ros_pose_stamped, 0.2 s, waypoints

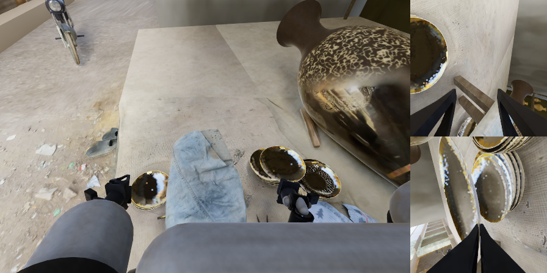R 473 -278 185, 85 -18 -49, -48 11 -87, 2. L 426 361 264, 90 -6 -43, 43 -3 90, 49. Base. Camera 62 61 901, 69 0 -72, 0 -100 0
right_pose: {position: {x: 0.4734, y: -0.2779, z: 0.1845}, orientation: {x: -0.540, y: 0.674, z: -0.391, w: 0.318}}
right_gripper: {position: 0.0016}
left_pose: {position: {x: 0.4255, y: 0.3614, z: 0.2639}, orientation: {x: 0.616, y: 0.579, z: 0.366, w: 0.389}}
left_gripper: {position: 0.0488}
base: {forward: 0.0000, left: 0.0000, turn_left: 0.000}

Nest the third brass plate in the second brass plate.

right_pose: {position: {x: 0.4753, y: -0.2716, z: 0.1729}, orientation: {x: -0.525, y: 0.691, z: -0.390, w: 0.307}}
right_gripper: {position: 0.0000}
left_pose: {position: {x: 0.4264, y: 0.3673, z: 0.2588}, orientation: {x: 0.610, y: 0.585, z: 0.369, w: 0.386}}
left_gripper: {position: 0.0503}
base: {forward: 0.0000, left: -0.0002, turn_left: 0.000}
